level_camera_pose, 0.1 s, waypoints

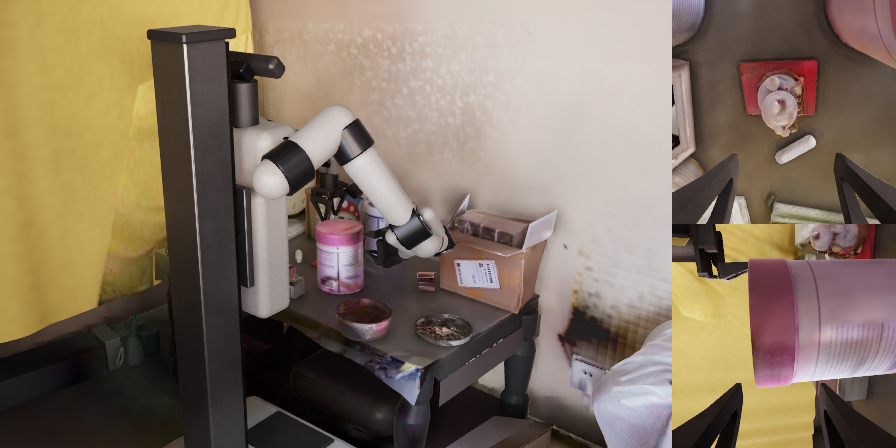R 87 742 1889, -70 13 70, 10 99 -9, 48. L -20 743 2117, 1 100 1, -54 1 -84, 61. Camera 905, 0 34 94, 100 0 0
R522686722430513570510599491048 L495686779501600501446501416061

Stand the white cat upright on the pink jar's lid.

R522686722430513570510599492048 L495690782500600501448501414062
